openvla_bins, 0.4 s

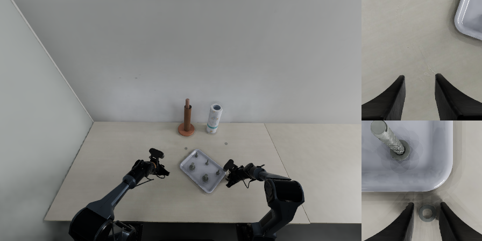R 302 355 937, -25 45 86, 71 -52 48, 27. L -122 267 851, 18 28 94, 92 30 -26, 32. Camera 952, 0 -66 -75

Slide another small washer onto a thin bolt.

129 125 126 130 128 129 40 128 128 128 128 128 128 83
